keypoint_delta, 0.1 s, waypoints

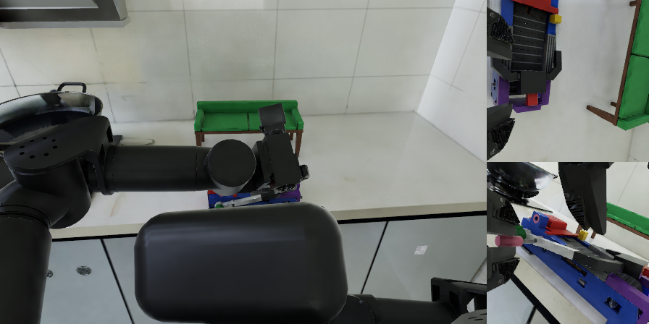R -15 522 537, -48 24 84, 48 88 2, 14. L 92 457 604, 11 70 70, 98 -20 4, 55. Camera 562, 0 55 83, 100 0 0

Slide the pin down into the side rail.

R498498500508513501494488500 L500501499504500500495501500
